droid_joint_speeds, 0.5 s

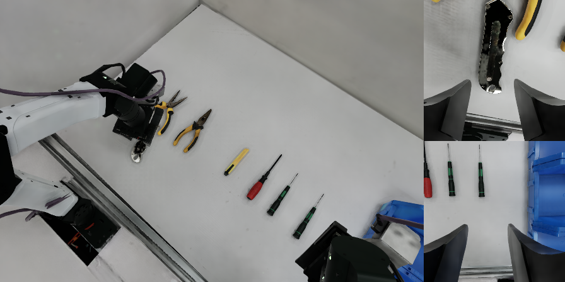R joints 32 71 74 -56 21 25, 277 -191 227, 67 -2 -75, -2 -100 1, 52. L joints 4 88 54 -48 -3 -15, 251 327 45, 15 7 -99, 34 -94 -1, 57. Camera 155 -24 759, 28 24 -93, 63 -77 -1

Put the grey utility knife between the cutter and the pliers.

[0.00, 0.00, 0.00, 0.00, 0.00, 0.00, 0.41, -0.01, 0.06, -0.06, 0.13, 0.02, 0.14, 0.37]
